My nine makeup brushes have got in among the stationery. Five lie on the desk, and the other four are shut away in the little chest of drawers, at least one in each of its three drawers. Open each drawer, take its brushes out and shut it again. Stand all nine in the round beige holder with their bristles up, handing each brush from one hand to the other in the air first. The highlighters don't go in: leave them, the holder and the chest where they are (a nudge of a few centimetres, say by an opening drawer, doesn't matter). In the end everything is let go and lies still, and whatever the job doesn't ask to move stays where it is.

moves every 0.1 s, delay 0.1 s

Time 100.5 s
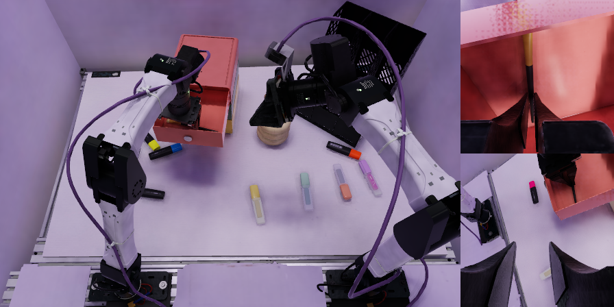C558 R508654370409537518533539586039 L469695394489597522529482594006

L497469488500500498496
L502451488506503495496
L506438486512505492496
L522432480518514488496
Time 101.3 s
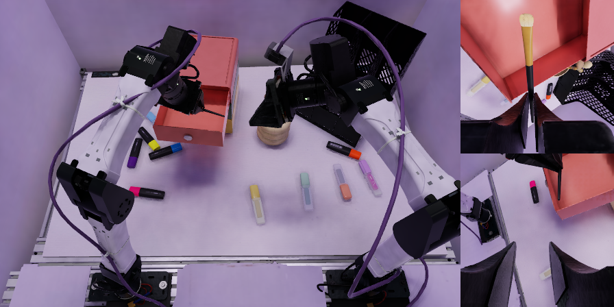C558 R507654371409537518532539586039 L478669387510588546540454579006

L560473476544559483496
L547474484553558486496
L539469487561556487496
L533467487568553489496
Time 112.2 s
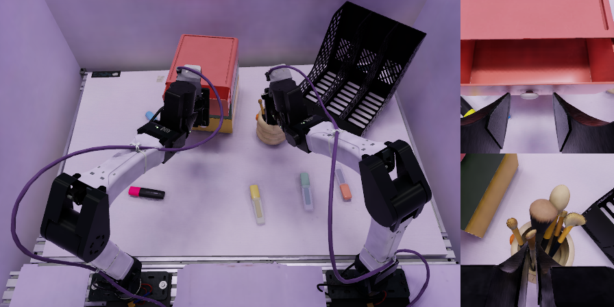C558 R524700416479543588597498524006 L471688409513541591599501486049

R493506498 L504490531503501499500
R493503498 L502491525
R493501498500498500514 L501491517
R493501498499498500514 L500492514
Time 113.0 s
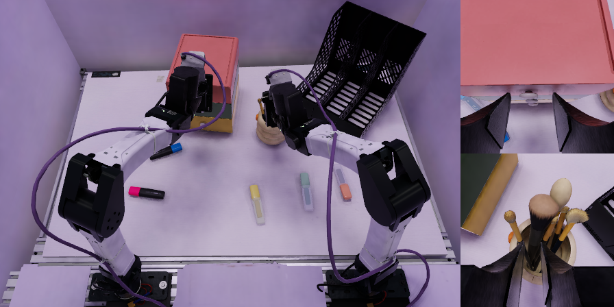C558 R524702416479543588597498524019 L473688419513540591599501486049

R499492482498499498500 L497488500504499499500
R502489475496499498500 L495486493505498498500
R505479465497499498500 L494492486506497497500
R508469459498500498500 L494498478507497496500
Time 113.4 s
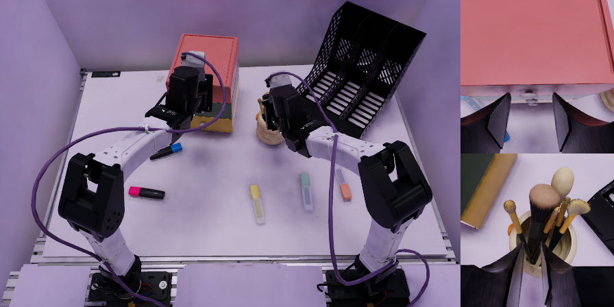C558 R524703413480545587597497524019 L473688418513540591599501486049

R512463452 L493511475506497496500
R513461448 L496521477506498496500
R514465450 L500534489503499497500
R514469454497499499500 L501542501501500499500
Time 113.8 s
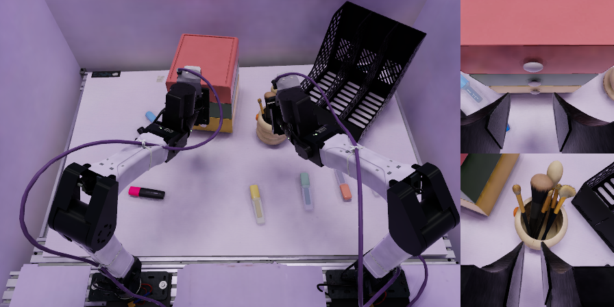C558 R527691401479544588597497524019 L470694411512538592599500487049

R511476464498498499500 L504528516
R508484472498498499500 L506520524500501499500
R504494481498498498500 L504511522
R501500486497499498500 L504498522501501499500
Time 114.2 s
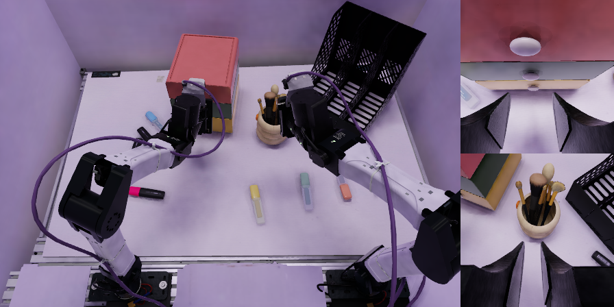C558 R531681393478541589597499524019 L472705413512540591599501486049

R499503491497499498500 L501489519503500498500
R498501493498499499500 L500491515
R498500494 L500495509
R497500494 L499497507
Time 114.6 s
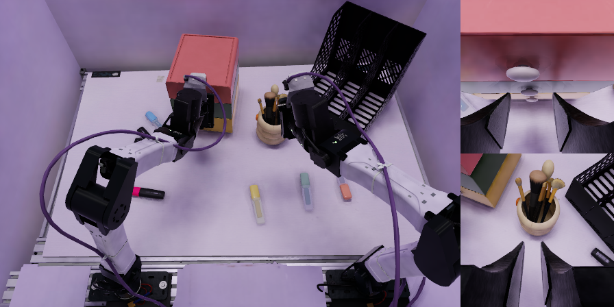C558 R531681392479542588597498524019 L472705418512539591599500486049

R498500494 L499496506
R498500494 L499496506
R497500494 L499495504
R497500494 L499495503
R498500494 L499495503
R498500494 L499495503
R498500494 L499495504
R498500494 L499495503
R498500494 L499495503
R498500495 L499495503
R499499496 L499495503
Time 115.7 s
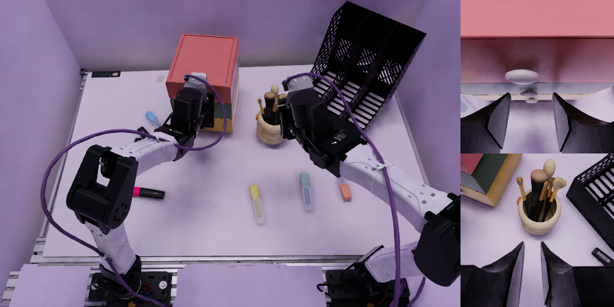C558 R530682391478543588597498525019 L473705418513539591599500486049

R500498497 L499495503
R500497498 L499495503
R500496498 L499495503
R500496499 L499496503
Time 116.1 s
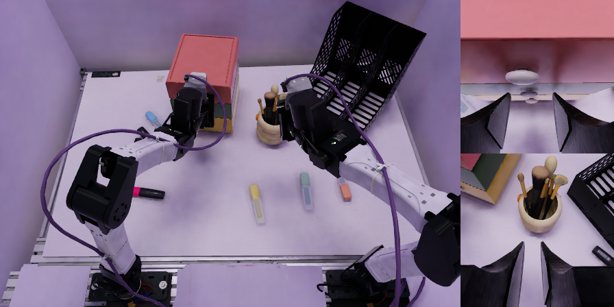C558 R530682391478544587597498525019 L473704418513539591599500486049

R500496499 L499497502
R500496499
R500496499
R500496499
R501496499
R501496499 L500499500501500501460
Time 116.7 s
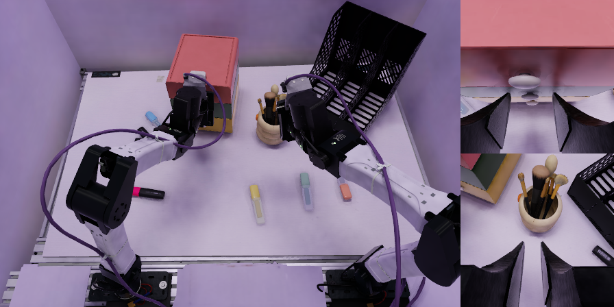C558 R530682390478544587597498525019 L473704419513538591599500486049

R500496500 L500500500501500501460
R500498500 L499500500501500501461
L500499500501500500481
L500499500501500500480
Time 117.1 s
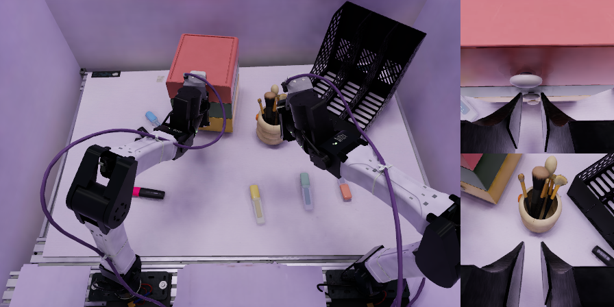C558 R530682390478543587597498525019 L472704419513538591599500486021

L500499500501500500480
L499496496503500500490
L498493491504500499490
L494495478504498499490
L491496464504497499490
L489497450503497499490
L486499445502495499490
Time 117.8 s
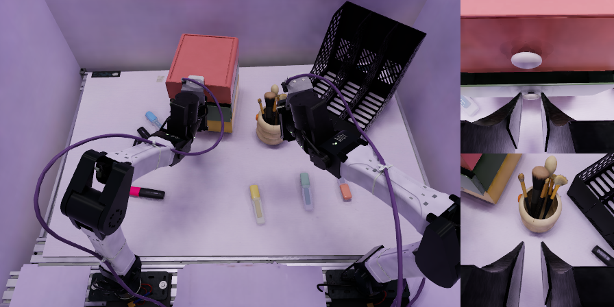C558 R530682390478543587597498525019 L471704413514537592599500485021

L484503441500495500490
L483507439498495501490
L482508440498495502490
L482508440498495502490
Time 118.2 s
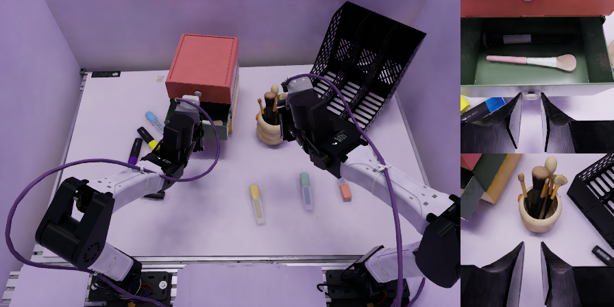C558 R530682390478543587597498525019 L469704396514537592599500485021

L484508447498495502490
L486508454498495502490
L489507468499496501490
L491507478500497501490
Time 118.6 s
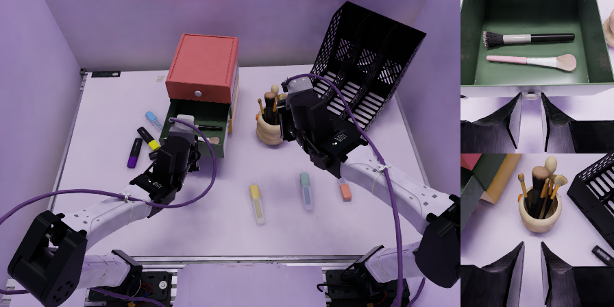C558 R530682390478543587597498525019 L467703382514538591599500485021

L492507487500497501490
L493506491500497501490
L495505494500497501524
L497504495500498501524
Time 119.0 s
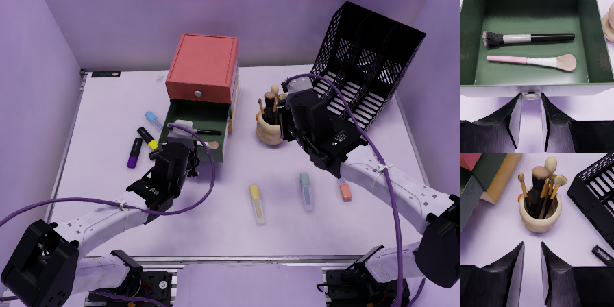C558 R530682390478543587597498525019 L466703379514538591599500485021

L497503495500498501523
L498504495
L495506491499498501500
L492506487498497502500
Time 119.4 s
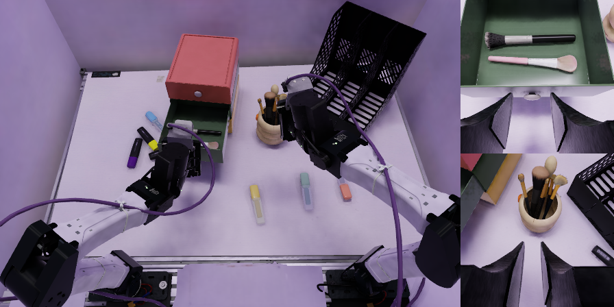C558 R530681390478543587597498525019 L466703379513537592599500486044

L492503483498497502500
L492503479497497502500
L495503481497498502500
L496503483497499501500
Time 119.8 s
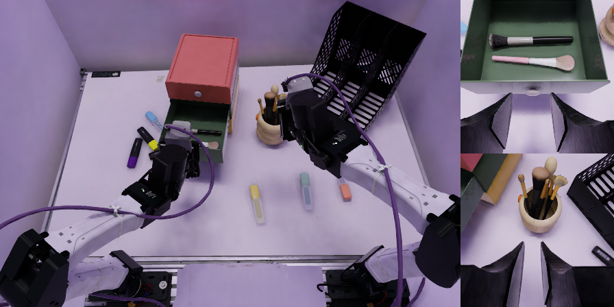C558 R530681390478543587597498525019 L465700376513536593599500486044

L496507488497498501500
L496509491497498501500
L498508494497499501500
L500507496
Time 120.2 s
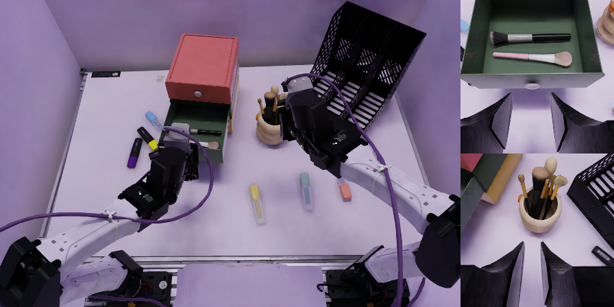C558 R530681390478543587597498525019 L465698374513536592599500486044

L500506496
L501505496
L501505497
L501504497
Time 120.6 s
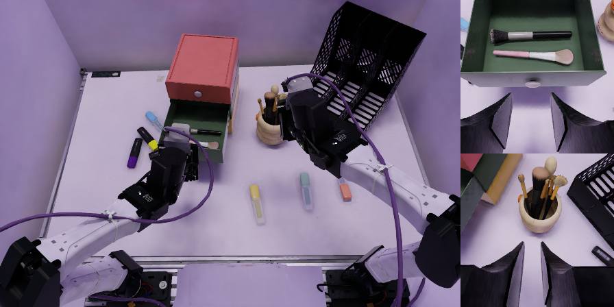C558 R530681390478543587597498525019 L465699374513537592599501486044

L501504497
L501504497
L501504497
L501504497
L501504497
L500503498
L499502499
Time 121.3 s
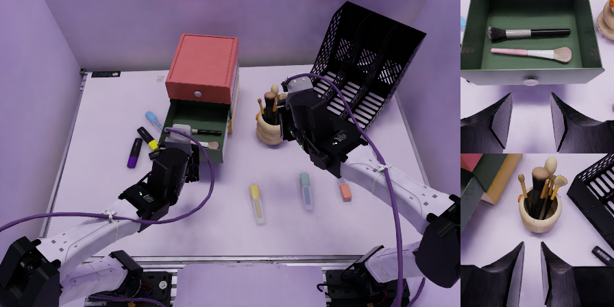C558 R530681390478543587597498525019 L466700373514538592599500485044

L498502500
hold
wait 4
L500504496493499496500
L501508491486497491500
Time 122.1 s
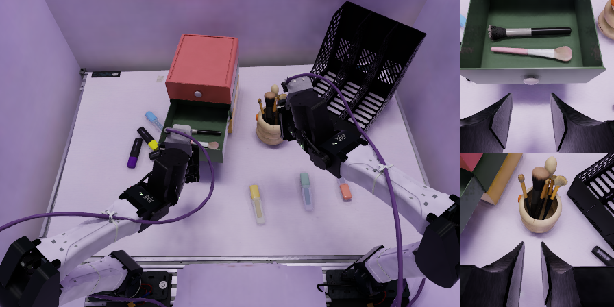C558 R530681390478543587597498525019 L465700373513538591599500486044

L503503487476492484500
L505499484468487478500
L506487484461479471500
L506480481456472467500
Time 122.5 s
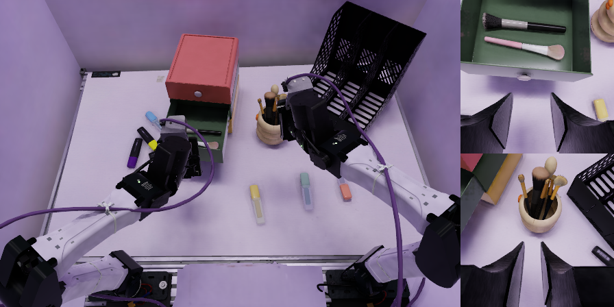C558 R530681390478543587597498525019 L467696372513551585599483495044

L507481487455466465500
L507485492455462466500
L505498503455458468500
L505506511455455470500
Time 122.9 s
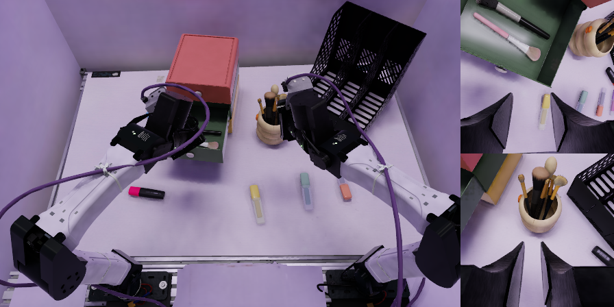C558 R530681390478543587597498525019 L471683376510573568583456535044

L504514520456452473496
L504517525457451476500
L504520525461454480500
L502521522463458484500
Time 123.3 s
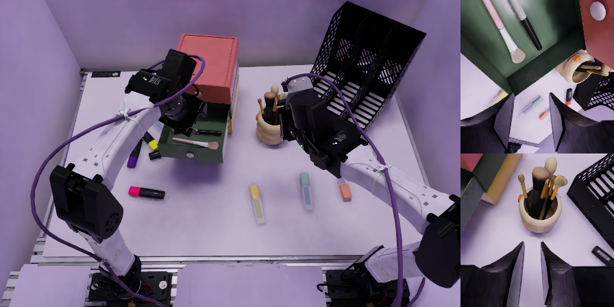C558 R530681390478543587597498525019 L474684390506591542544460580041

L501524515469467489500
L500526511474475493500
L498528501479485498500
L498528495484492500500
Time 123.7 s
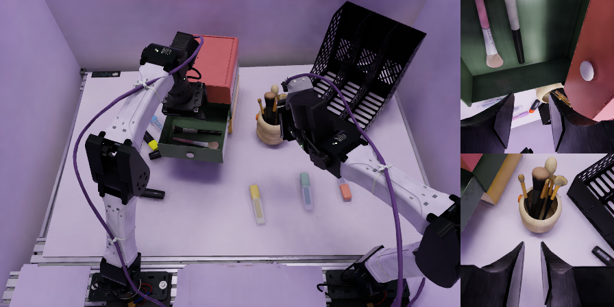C558 R530681390478543587597498525019 L476691402506597522512477597041

L497522490487497501500
L496517488490499501500
L496512489492499501500
L496509489493499500500
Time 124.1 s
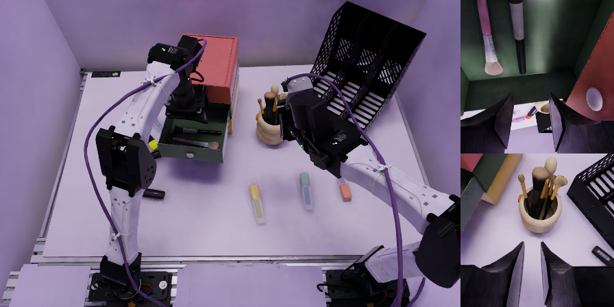C558 R530681390478543587597498525019 L476696403504599515509484598041

L497506490494500500500
L498503491496500501500
L498503491496500501500
L498503491495500500500
L497503492495500500500
L496503492495500500500
L498504491495500500500
L497505490495500501500
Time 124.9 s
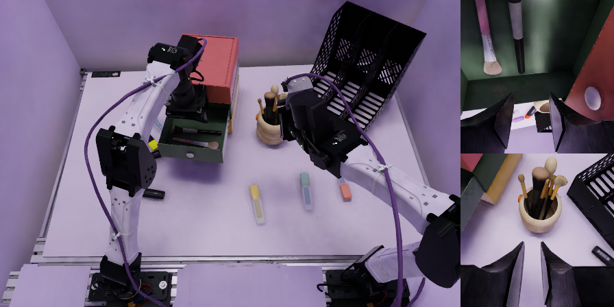C558 R530681390478543587597498525019 L476696403504599516508484598041

L498505490495500501500
L497505490495500501500
L497505490495500501500
L496505491495500501500
L496505490495500501500
L496505490495500501500
L496505490495500501500
R490496496500492506500 L494516486490502501500
R480491492500485512500 L491526481486503502500
R471483482500475521507 L492538485485504503500
R466476473501468527507 L493548490485504503500
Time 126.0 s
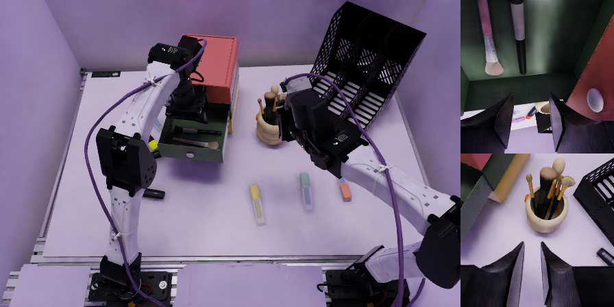C558 R527680389470543585595502532019 L476697402503599514509486599041

R467474461502460531513 L494550494488504503500
R464472452502453533508 L496547496490503502500
R465476449503449531513 L497535495494502500500
R467478449503448527508 L498524496497502499500
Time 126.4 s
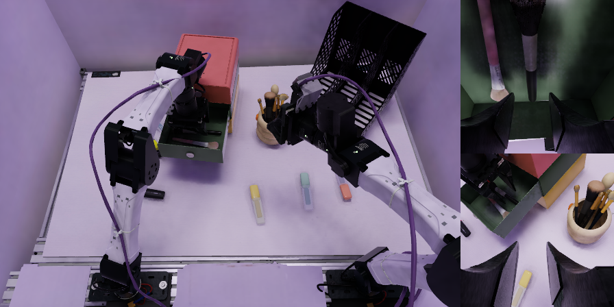C558 R521672380436528571576526559033 L475710402500600504511496599041

R469484458503454521510 L497519494497502499500
R471486467503460516505 L497511494
R473494481502471510505 L498508494
R478501491500480506500 L497511493
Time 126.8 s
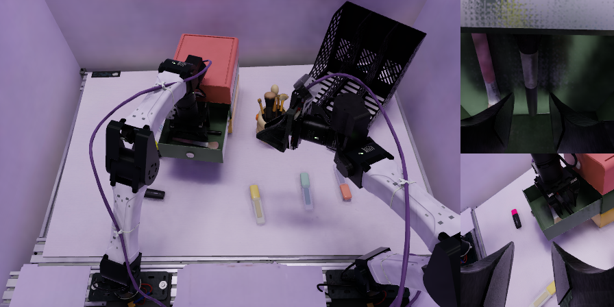C558 R512666370409510541542536583044 L475714401500600503511497599041

R484502499500489503500 L497513492
R489498503500495502500 L497514491497501500500
R492498502501497501500 L497514491496501500460
R494501501 L497513491496501500460
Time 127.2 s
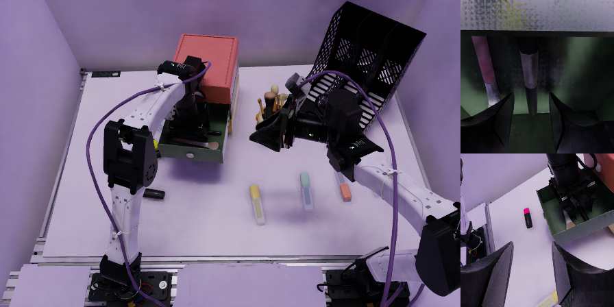C558 R508666370406507532533538587045 L475714401501600505511495599034

R497504501 L497512493496501500473
R497505502 L496513492496501501490
R498505502 L496513491495501501490
R498505502 L496513491495501501490
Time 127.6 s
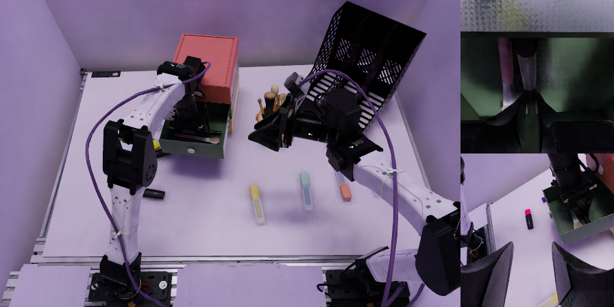C558 R508666370405507532532537587045 L475714401502600506511494599012

R498507501498499499500 L497512493496501501490
R499510500497499499500 L499510496497501501490
R499509500 L499511496497501501490
R499509500497499499500 L499511496497501501490
R499509500497499499500 L495502489494501502490
R499509499497499499500 L492494482491501502490
R499509499497499499500 L493478481492501501490
R499509499497499499500 L495462481495502500490
R499509499497499499500 L500443484502506495490
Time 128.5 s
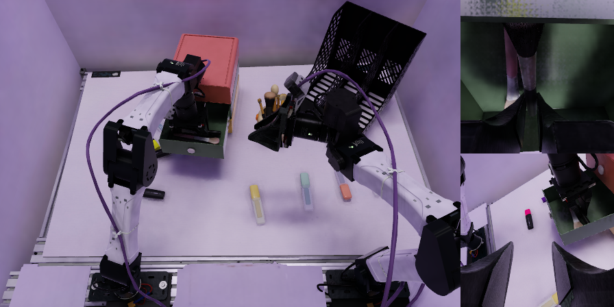C558 R508666370405507532532537587045 L474711401501600504511496599012

R499509499497499499500 L504432484507510491490
R499509499497499499500 L512430483514523485490
R499509500 L518426483521535480490
R499509500 L523438477525551477490
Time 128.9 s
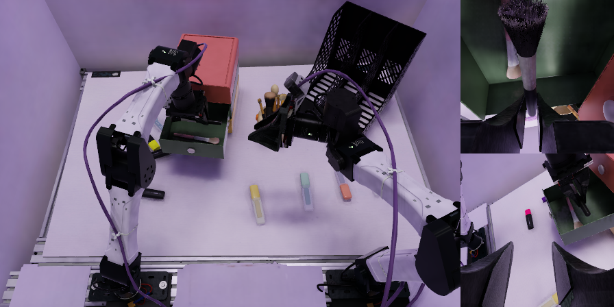C558 R508666370405507532532538587045 L476696400509599512520486597012

R500508500 L525456472527563477490
R500506499 L526477469529569480490
R500505499 L528486470533572480490
R500506499 L530486470539572480490
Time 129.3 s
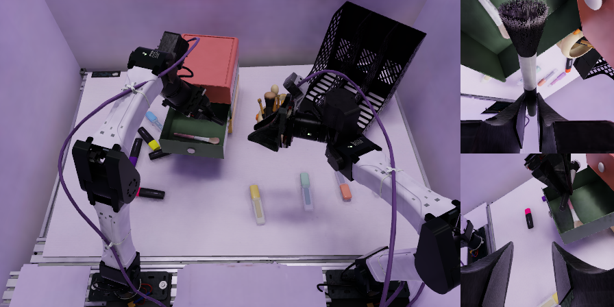C558 R508667370405507532532538587045 L482685392537591521559460570012

R500505499 L531480470544571478490
R500505499 L530475469550569477490
R500505499 L531474468553568476490
R500505499 L530475468556565475490
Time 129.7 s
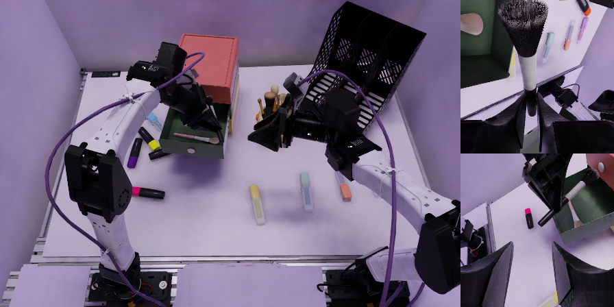C558 R508667370405507532532538587045 L487684384563576517576435510012

R500505499 L531476467557563474490
R500505499 L530477467558559472490
R500505499 L528477467559556471490
R500505499 L525478468555549471490
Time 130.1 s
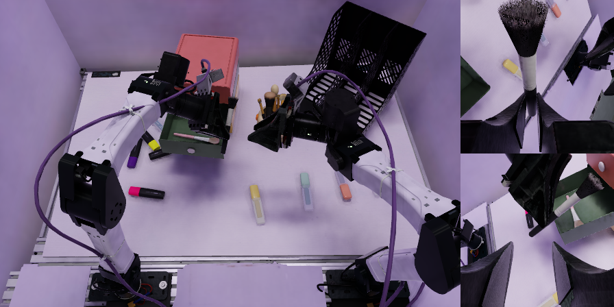C558 R508667370405508532532539586045 L494682376583556507550434443012

R500504500 L522479470550543472490
R500502500 L517483474537532478490
L512486478525523483490
L508488483515516488490
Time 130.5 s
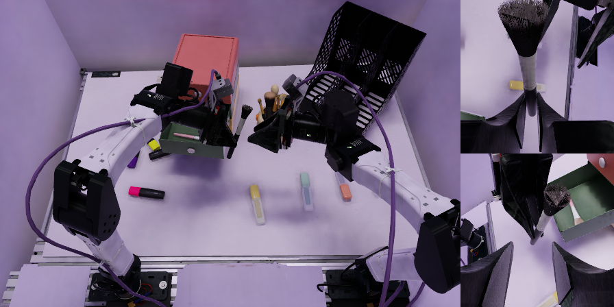C558 R508668370405509531532539586045 L500680371592539496513459410012

L505489485509511490490
L503491491506507493490
L503492495504504496490
L503492495503504496490
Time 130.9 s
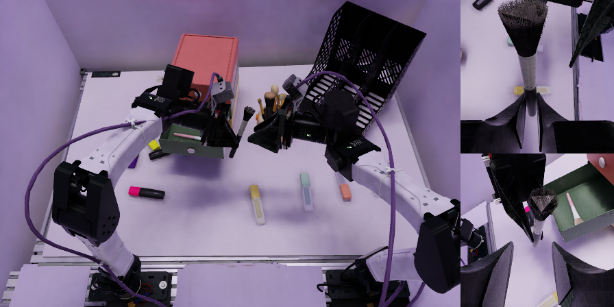C558 R508668370405509531532539586045 L501680370593536493507466406012

L503492494503504496490
L503492494503504496490
L503492494503504496490
L503492494503504496490
L503492494503504496490
L502493494503504496490
L502493494502504497490
L501494494501503497490
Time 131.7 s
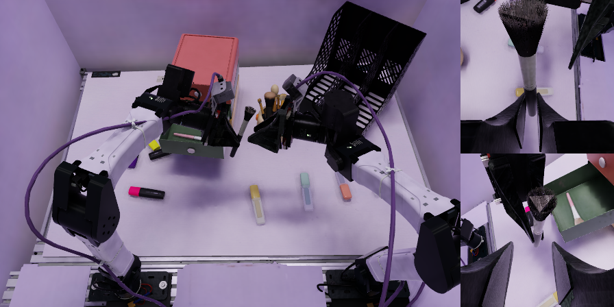C558 R508668370405509531532539586045 L501679370593536493505468405012

L500495494500502498490
L500495494500502498490
L500495494
L500495494
L500495494
L500495495
L500496495
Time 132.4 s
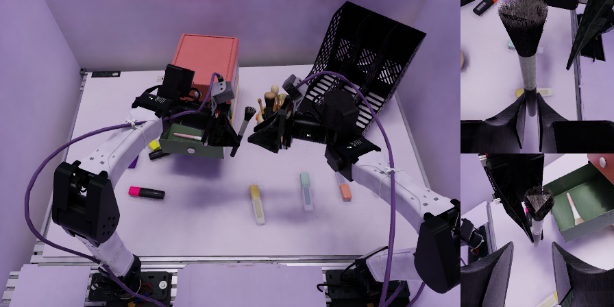C558 R508668370405509531532539586045 L501679370593535493504469405012

L500498496
L500500497
L500500498
L500501498
L500501498
L500501498
L500501498
L499501498
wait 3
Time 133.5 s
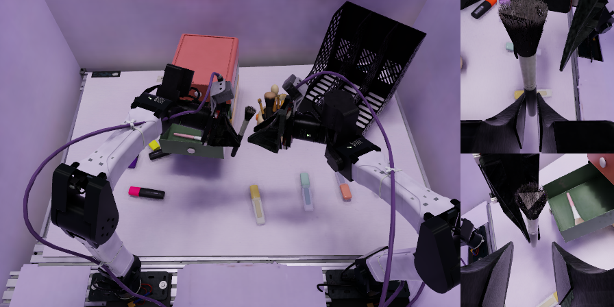C558 R508668370405509531532540586045 L502677369594534492502469405012

L499502499
L499502499
R498498503501501500500 L499502499
R496496506 L499502499
R491494509502501500500 L499502499
R486491512503502500500 L499502499
R482487513504502501500 L499502499
R481484512504502501500
R485485511504502501500
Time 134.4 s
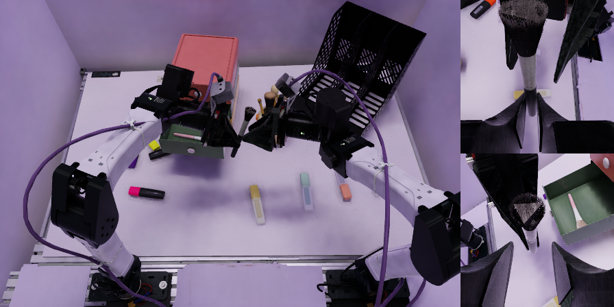C558 R504669372405510530531540586045 L502678369594534491502469405012

R489486510503502501500
R494488508503502501500
R497490506503502501500
R497492504502501501460
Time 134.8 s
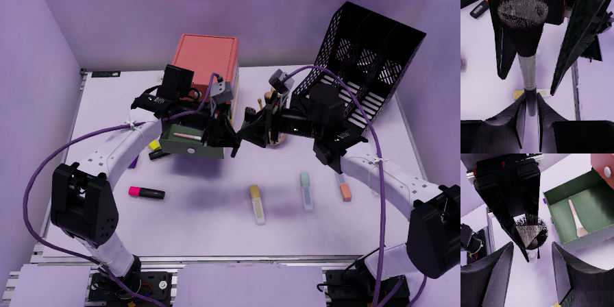C558 R501667373405509530531539587045 L501678369594534491502469405012

R497492504502501501460
R498493504502501501467
R498492504502501501489
R498492504502501501489
